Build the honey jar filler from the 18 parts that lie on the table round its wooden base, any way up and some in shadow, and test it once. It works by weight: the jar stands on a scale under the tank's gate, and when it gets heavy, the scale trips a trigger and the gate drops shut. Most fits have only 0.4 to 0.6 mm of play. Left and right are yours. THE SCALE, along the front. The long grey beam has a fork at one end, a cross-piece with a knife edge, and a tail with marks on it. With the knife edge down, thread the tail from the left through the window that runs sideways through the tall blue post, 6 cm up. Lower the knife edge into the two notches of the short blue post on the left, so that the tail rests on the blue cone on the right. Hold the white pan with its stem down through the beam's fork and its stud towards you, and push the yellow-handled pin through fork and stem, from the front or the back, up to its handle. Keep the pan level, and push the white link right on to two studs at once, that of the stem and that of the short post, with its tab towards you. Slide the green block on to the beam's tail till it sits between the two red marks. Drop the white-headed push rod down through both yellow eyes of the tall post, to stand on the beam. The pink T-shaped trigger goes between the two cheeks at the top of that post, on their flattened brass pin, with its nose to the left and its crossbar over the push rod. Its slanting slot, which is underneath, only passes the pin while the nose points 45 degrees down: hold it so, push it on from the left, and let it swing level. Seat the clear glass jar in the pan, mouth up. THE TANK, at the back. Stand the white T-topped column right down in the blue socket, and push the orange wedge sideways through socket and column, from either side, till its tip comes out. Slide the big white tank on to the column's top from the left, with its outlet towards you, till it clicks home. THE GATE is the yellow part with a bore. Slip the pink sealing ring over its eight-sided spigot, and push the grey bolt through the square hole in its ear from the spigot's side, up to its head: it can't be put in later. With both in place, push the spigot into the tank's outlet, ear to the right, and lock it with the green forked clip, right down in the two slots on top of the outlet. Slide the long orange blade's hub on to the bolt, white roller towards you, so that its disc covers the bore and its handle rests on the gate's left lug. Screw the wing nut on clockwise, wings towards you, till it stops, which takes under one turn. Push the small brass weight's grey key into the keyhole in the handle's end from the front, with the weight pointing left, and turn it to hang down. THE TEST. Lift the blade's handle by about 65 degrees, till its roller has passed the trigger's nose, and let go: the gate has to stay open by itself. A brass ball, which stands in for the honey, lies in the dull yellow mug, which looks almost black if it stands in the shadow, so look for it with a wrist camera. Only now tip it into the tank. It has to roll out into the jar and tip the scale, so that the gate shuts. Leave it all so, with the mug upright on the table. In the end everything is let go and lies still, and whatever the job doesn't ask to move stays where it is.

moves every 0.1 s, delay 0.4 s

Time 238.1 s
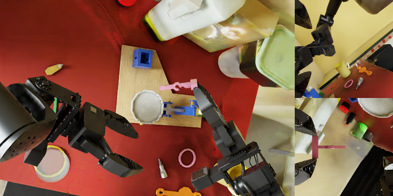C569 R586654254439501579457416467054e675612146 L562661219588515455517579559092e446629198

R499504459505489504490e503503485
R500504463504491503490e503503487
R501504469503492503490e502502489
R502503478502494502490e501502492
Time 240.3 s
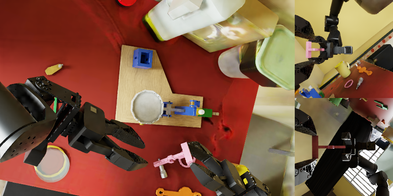C569 R583655220417478552484421441054e678615133 L562661219588515455517579559031e446629198

hold
hold
L504500497
L507501496
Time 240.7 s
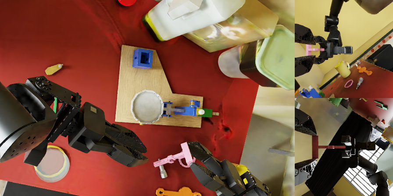C569 R583655220417478552484421441054e678615133 L562661219588515455517579559023e446629198

L509500494
L509501494
L508501494
L507501494499500501500
L506501495
L505501495
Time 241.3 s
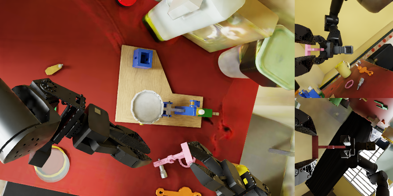C569 R583655220417478552484421441054e678615133 L565661218588515455517578560023e447630198

L503501497
L503501497
L504501497
L505501496
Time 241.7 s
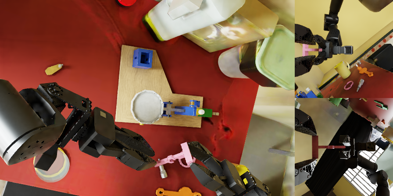C569 R583655220417478552484421441054e678615133 L567661216588515455517579559023e448631198

L504501496
L503501497
L503501497
L503501497
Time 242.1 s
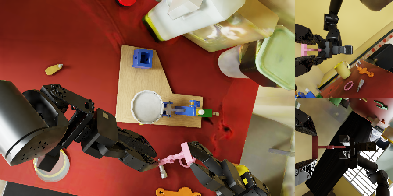C569 R583655220417478552484421441054e678615133 L569661216588515455517579560023e449632199

L503501497
L503501497
L503501497
L503500497
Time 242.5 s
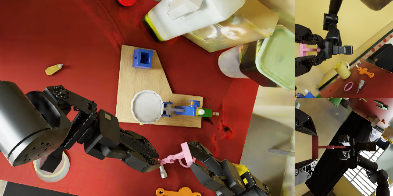C569 R583655220417478552484421441054e678615133 L570662215588515455517579560023e449632199

L502500497
L502501497
L502501497
L502501497
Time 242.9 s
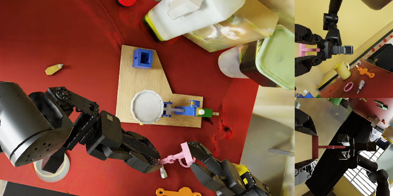C569 R583655220417478552484421441054e678615133 L571662215588515455517579559023e449633199

L503501497
L503501497
L502501497
L501501498500500500478
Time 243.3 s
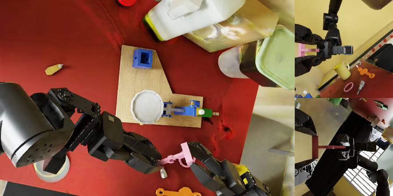C569 R583655220417478552484421441054e678615133 L571662214588515455517579560023e450633199

L500501499500500500478
L500501499500500500485
L500501499500500500495
L500501499500500500495
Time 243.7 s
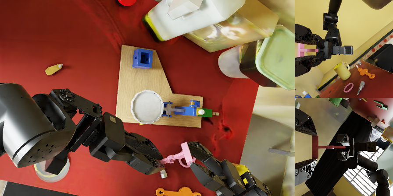C569 R583655220417478552484421441054e678615133 L572662214588515455517579560016e450633199

L500500499500500500495
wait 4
R500500501500500500514
R500500501500500500510
R500500501500500500509
hold
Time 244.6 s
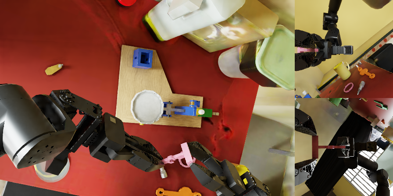C569 R583655220417478552484421441054e678615133 L572662214588515455517578560006e450634199

hold
hold
hold
R503501497
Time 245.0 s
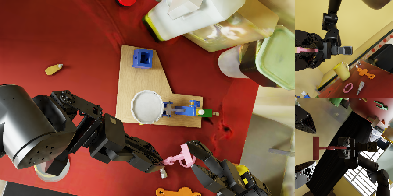C569 R583655221417479552484421441063e678615133 L572662213588515455517579559006e450634199

R506501495
R508502495
R517495490
R526486484
R519489489
R506496495
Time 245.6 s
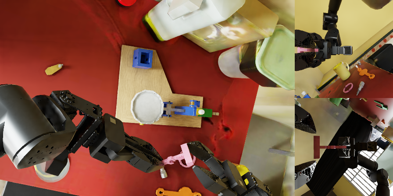C569 R585655219417478551484421441063e679613130 L572662213588515455517579559007e450634199

R499500497
R500500498
hold
hold
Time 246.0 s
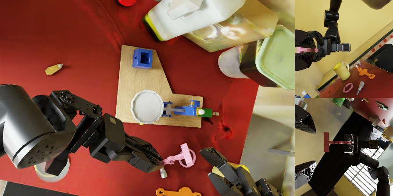C569 R591652216417479552483421441063e680610125 L572662214588515455517579559007e450634199

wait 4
L502503504502499500494e501501500
L507511516506496499494e504503501
L513521531512493499494e508507502
L518529541517492499494e512511503
L521531547521491498494e516513504
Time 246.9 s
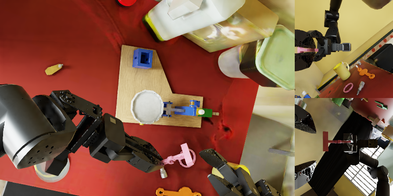C569 R591652216417478552484421441063e680610125 L573663215589516457516577562007e451634199

L522531547524492497494e518514504
L521530542526494497494e519514503
L522526534526496497494e520514503
L522522525526499497494e520513503
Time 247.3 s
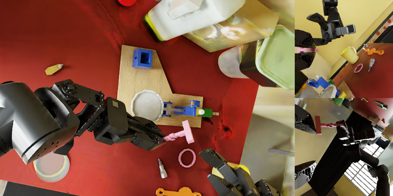C569 R591652216417479552484421441063e680610125 L580673234594523474509556582007e455638200

L520517515524501498494e519511503
L518513506520503498494e516509502
L514510500515503498494e513507501
L509507498509502499494e508505501
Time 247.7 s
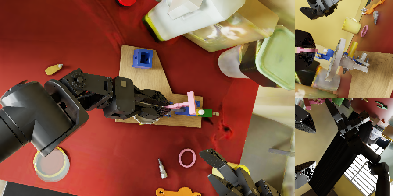C569 R591652216417479552484421441063e680610125 L587682247596526487507525597007e461642201

L504504498503501500494e504502500
L502501499
hold
hold
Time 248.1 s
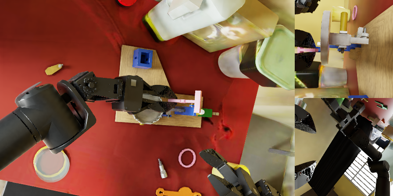C569 R591652216417479552484421441063e680610125 L592686248596526489511502599007e466645202

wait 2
L501501499
L502501499
L503501499
hold
L502500500
hold
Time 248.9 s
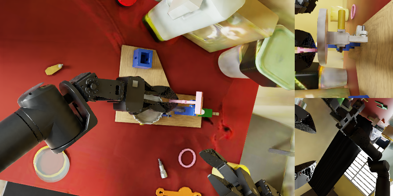C569 R591652216417479552484421441063e680610125 L593686248596526489511502599007e467646202

L502500500
L502500500
L502500500
L502500500
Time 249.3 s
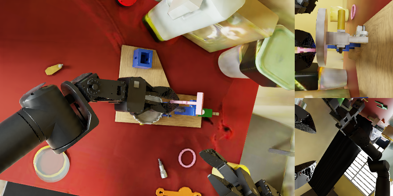C569 R591652216417479552484421441063e680610125 L594686248596526489511502599007e468646202

L503500500
L503500501
L502500501
L502500501
hold
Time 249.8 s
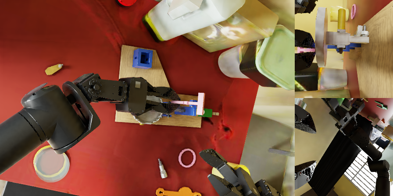C569 R591652216417479552484421441063e680610125 L595686247596526489511502599007e468646202

L502500500
L502500500
L502500500
L503500500
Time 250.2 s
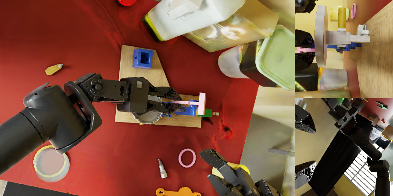C569 R591652216417479552484421441063e680610125 L596686247596526489511502599007e469646202

L503500500
L503500500
L503500500
L503500500
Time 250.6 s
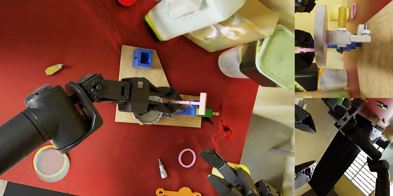C569 R591652216417479552484421441063e680610125 L596686247596526489511502599007e469646202

L503500500
L503500500
L503500500
L503500500
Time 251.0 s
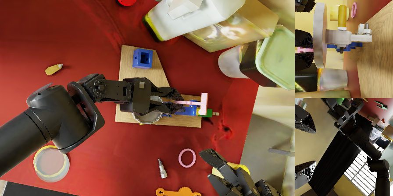C569 R591652216417479552484421441063e680610125 L597686247596526489511502599007e470646202

L503500500
L503500500
L503500500
L502500500
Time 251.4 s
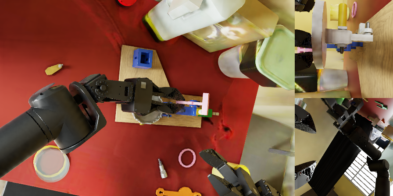C569 R591652216417479552484421441063e680610125 L598686247596526489511502599007e471647203

hold
hold
hold
L500499500501500506494
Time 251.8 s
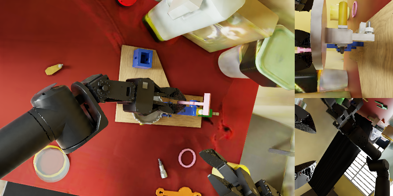C569 R591652216417479552484421441063e680610125 L599686247596526489511502599007e471646203

L499498500502500512494
L498497500502500514494
L497497500502500514494
L498497500502500514494
L498496500502501515494
L498496500502501515494
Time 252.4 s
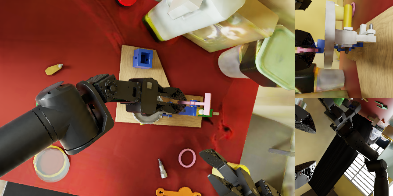C569 R591652216417479552484421441063e680610125 L598686247591541490510502599007e470642207

L499496500502500514494
L499497500501500514494
L499497500501501514494
L499496500502501514494
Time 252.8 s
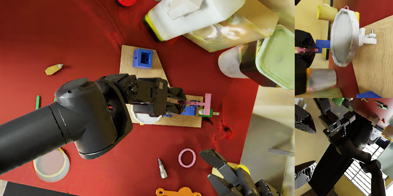C569 R591652216417479552484421441063e680610125 L598685247580559491510502599007e473635213

L499496500502500515494
L500497500501500509516
L501499500500500503516
L500500500500500500514
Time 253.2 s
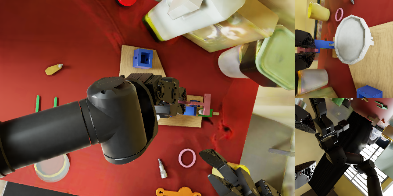C569 R591652216417479552484421441063e680610125 L597684247568572491510502599007e479630218

L500500499500500500506
hold
hold
hold
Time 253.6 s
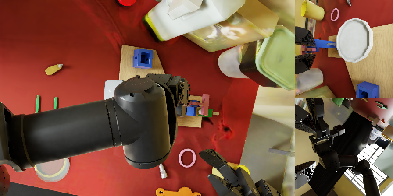C569 R591652216417479552484421441063e680610125 L597683248562578493510502599020e484627221

hold
L495495500
L491489501
L486470503500500499540
L483454504500500499540
L489465505501500499540
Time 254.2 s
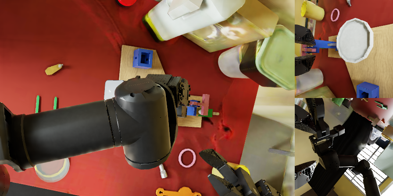C569 R591652216417479552484421441063e680610125 L596683247562578492510502599021e483626221

L497485504501500499540
L500499499500501500534
L500500499500500500523
L500500500500500500511
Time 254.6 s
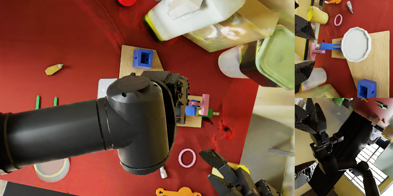C569 R591652216417479552484421441063e680610125 L591670249563578493510502600059e479622222

hold
hold
hold
hold
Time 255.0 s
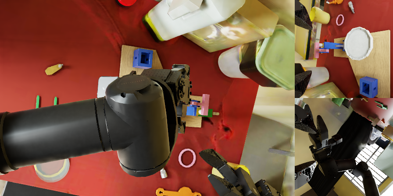C569 R591652216417479552484421441063e680610125 L591670248563578492510502599092e479621222

L498501501e499501499
L493503501499499499500e492505496
L485507502498497497500e482510490
L476511502498496495500e472514484
L467515503498495495500e464516478
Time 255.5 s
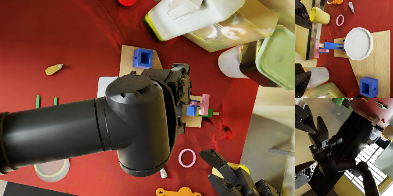C569 R591652216417479552484421441063e680610125 L590671248563577492510502599093e476622221

L458517503498494496500e459515473
L450518500499494497500e455511467
L443518498500495498500e451505463
L438518493501496501500e451496461
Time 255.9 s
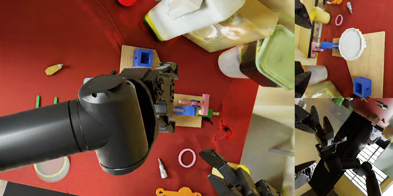C569 R591652216417479552484421441063e680610125 L582674249567574493506504600093e468626215

L436516489503498503500e452487460
L439512483504501505500e456477462
L443510477505503507500e461469466
L451507471505507508500e468462472
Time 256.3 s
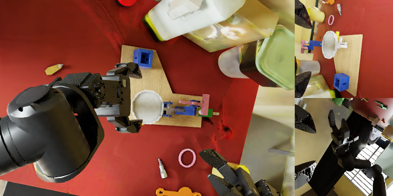C569 R591652216417479552484421441063e680610125 L558681249569572499499503600093e448626201

L459505466504510509500e476458480
L468504463503513510500e483457487
L477503460502515509500e490458494
L484502460501515508500e496461499
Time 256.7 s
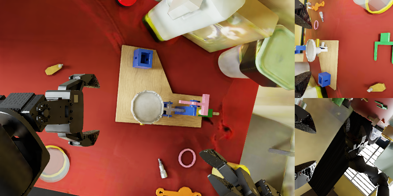C569 R591652216417479552484421441063e680610125 L537685239563578500505496600093e434614189

L488502463500514507500e499468502
L494501467499513505500e502474505
L497502474499511504500e504481507
L498501483499507503500e503489504
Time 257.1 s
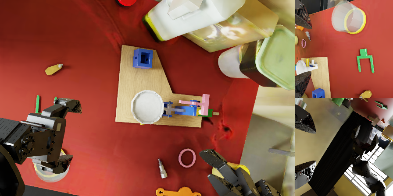C569 R591652216417479552484421441063e680610125 L528686225552585491526495597093e430600186

L499500492500503501500e501495502
L500500498
hold
hold
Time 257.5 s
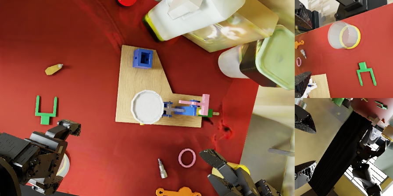C569 R591652216417479552484421441063e680610125 L526686216546587484538497593093e430593187

hold
hold
L492503498502502505500e502491503
L473507493505508514500e511466512
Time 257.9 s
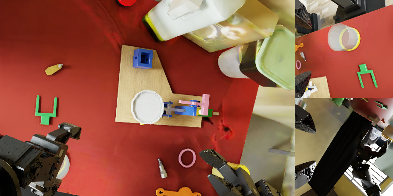C569 R591652216417479552484421441063e680610125 L526686216545588484538497592093e431588189

L462509488507515521500e522446520
L469507488506514518500e523454520
L487503492503508508500e513479511
L496501497501502502500
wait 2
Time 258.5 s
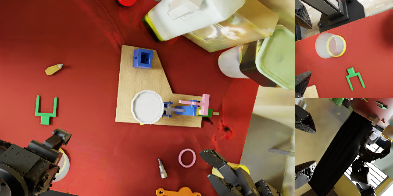C569 R591652216417479552484421441063e680610125 L515689212523596486552500585093e435579192

hold
L501506500
L503512499500501500500
L503515498
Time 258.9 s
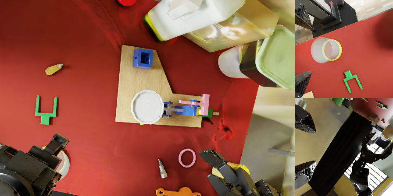C569 R591652216417479552484421441063e680610125 L514689212522597487553500585093e437576195

L503515498499501500500
L503515498499502501500
L503513498
L503513498
L502514499
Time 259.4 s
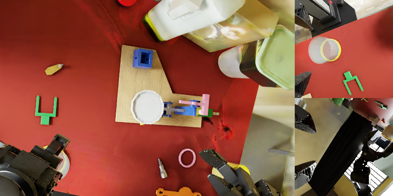C569 R591652216417479552484421441063e680610125 L515694211522597486554500584093e439578197

L502515498
L502512498
L502512498
L503513499
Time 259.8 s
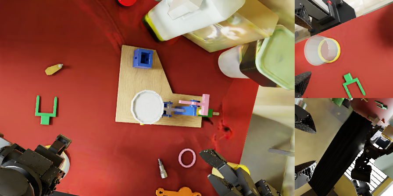C569 R591652216417479552484421441063e680610125 L516699210521597485555501583093e441580202

L503515498
L502512498
L501509498
L502507499
